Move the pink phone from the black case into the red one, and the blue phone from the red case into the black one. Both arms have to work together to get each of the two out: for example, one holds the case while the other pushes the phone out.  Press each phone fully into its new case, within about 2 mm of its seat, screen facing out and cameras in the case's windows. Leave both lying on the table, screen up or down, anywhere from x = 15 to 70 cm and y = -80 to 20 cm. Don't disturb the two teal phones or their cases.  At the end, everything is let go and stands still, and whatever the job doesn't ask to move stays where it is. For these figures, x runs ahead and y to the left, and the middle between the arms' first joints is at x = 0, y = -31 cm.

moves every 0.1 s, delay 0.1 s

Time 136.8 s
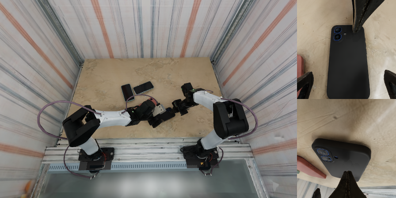C561 R540703339448586501541526413007 L510701332560574531544503410093

R535463511499496502540 L515453508509501485500
R539475508496496501540 L519455509509501484500
R536486505494496500540 L522456511510501484500
R532493502493495500527 L524454513510501483500
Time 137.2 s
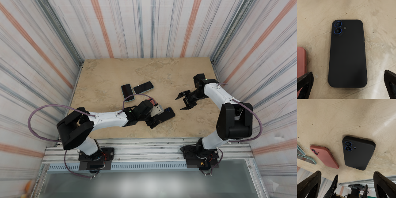C561 R551690347447584508540533414073 L507700331558576530544503410093

R523497499493495500511 L525453513511501482500
R518497499494496501500 L526452514511501482500
R511499497494496501500 L526452514511501482500
R508501497494497500500 L527452514511501482500
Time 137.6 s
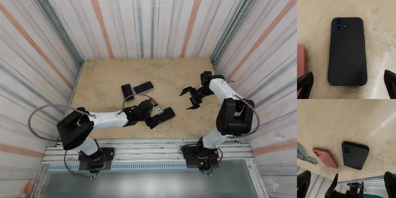C561 R557688349447584505541531415092 L506701330557576530544502410093

R505502496495498500500 L527451514511501482500
R504502497495499500500 L527451514511501482500
R504502498495499500500 L527451514511501481500
R504502498495499500500 L527451515512501481500
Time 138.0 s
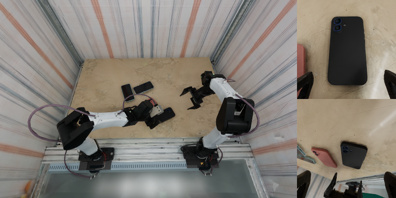C561 R558688349446584504543531415092 L506701330557577530544502410093

R504502498495499500500 L527451515512501481500
R504502498495499500500 L527450515512501481500
R504502498495499500500 L528450515512501481500
R504502498496499500500 L528450515512501481500
R504501498 L528450515512501481500
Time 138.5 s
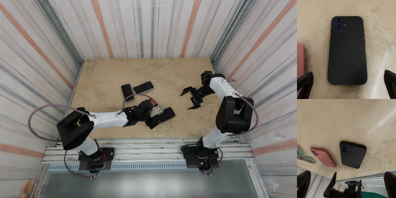C561 R558688349446584501543529415092 L506701330557577530544502410093

R503500498 L528450515512501481500
R502500499 L528450515512501481500
L527452515511501481500
L526456514511501483500
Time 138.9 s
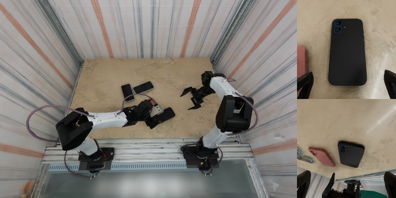C561 R559688348446584500544528414092 L506699330558575531544503410093

L524462513509501485500
L523466512508501486500
L522467512508501486500
L522467511508501486500
